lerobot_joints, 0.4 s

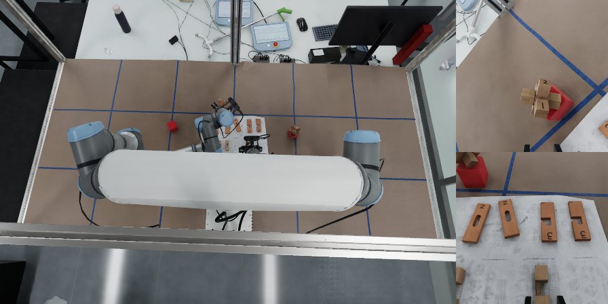R joints 9 -65 107 -82 63 79, 357 -107 75, 55 4 -84, 6 -100 -1, 29. L joints -27 -138 -90 -85 -73 -26, 552 83 150, 55 19 -81, -55 -65 -52, 28. Camera -181 -4 1635, 30 1 -95, 3 -100 -1
{"right_j1.pos": 9.1, "right_j2.pos": -65.4, "right_j3.pos": 107.2, "right_j4.pos": -81.6, "right_j5.pos": 62.7, "right_j6.pos": 79.0, "right_grip.pos": 33, "left_j1.pos": -27.4, "left_j2.pos": -137.6, "left_j3.pos": -90.4, "left_j4.pos": -85.1, "left_j5.pos": -72.6, "left_j6.pos": -26.2, "left_grip.pos": 32}

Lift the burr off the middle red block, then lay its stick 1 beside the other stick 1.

{"right_j1.pos": 9.1, "right_j2.pos": -65.4, "right_j3.pos": 107.3, "right_j4.pos": -81.6, "right_j5.pos": 62.8, "right_j6.pos": 79.0, "right_grip.pos": 32, "left_j1.pos": -27.9, "left_j2.pos": -143.4, "left_j3.pos": -85.4, "left_j4.pos": -82.2, "left_j5.pos": -72.1, "left_j6.pos": -16.5, "left_grip.pos": 32}
